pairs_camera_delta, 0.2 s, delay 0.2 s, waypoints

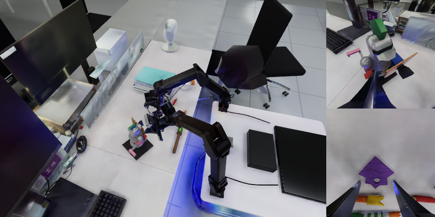R -17 32 1256, 2 62 78, 29 -75 59, 71. L -95 129 1004, -85 46 26, -24 -77 59, 0. Camera 1023, 0 -62 -79

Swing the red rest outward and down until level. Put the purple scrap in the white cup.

R: position x=-2 y=+2 z=+3 rotation rx=-0.4 ry=-0.5 rz=+0.2 grip=-41 | L: position x=+22 y=+28 z=-8 rotation rx=-0.3 ry=+0.6 rz=-0.1
